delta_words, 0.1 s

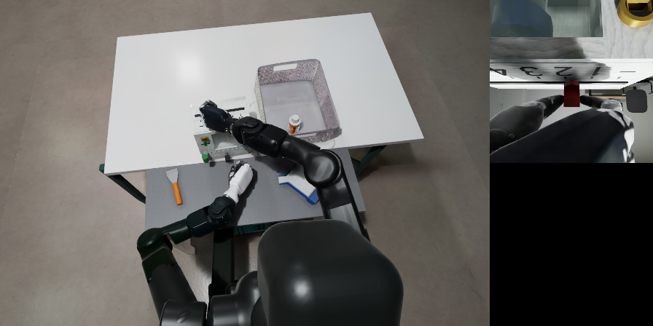R -124 803 556, -13 58 81, -99 0 -16, 17, tips -15 85 172, -17 129 181, -23 96 122, -42 99 120, -60 102 115. L -47 974 423, -31 45 83, 90 -14 42, 30, tips -4 97 169, -6 146 179, 4 105 117, 24 109 118, 42 111 116. Camera 1043, -2 91 40, 100 2 0

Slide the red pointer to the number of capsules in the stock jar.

R right 14 down 2 away 3 tipaway 0 close 17t500499500i500500500 L left 26 up 16 near 13 tipaway 0 open 8
